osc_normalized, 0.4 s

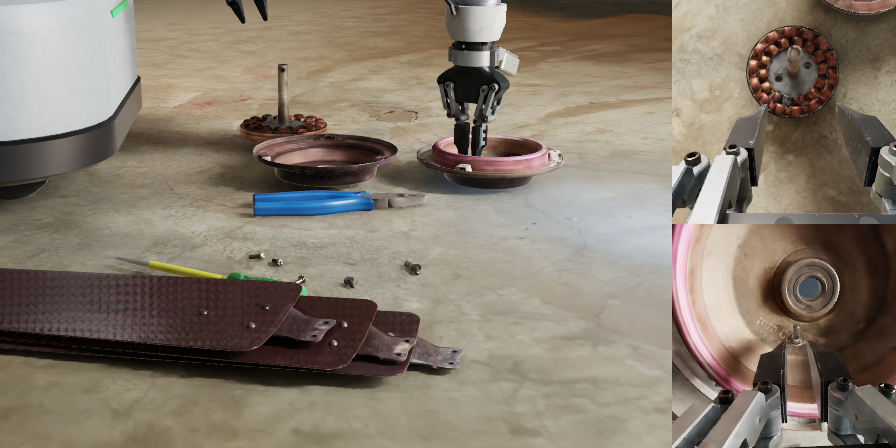R 497 -114 33, 0 0 -100, 75 -66 -1, 15. L 217 157 196, 30 -30 -90, -70 -71 0, 45. Camera 228 -1454 363, 7 95 -29, 100 -7 0

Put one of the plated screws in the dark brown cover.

[-0.078, -0.080, 0.279, -0.007, -0.003, -0.194, 0.66, 0.000, 0.000, 0.000, 0.000, 0.000, 0.000, 0.09]
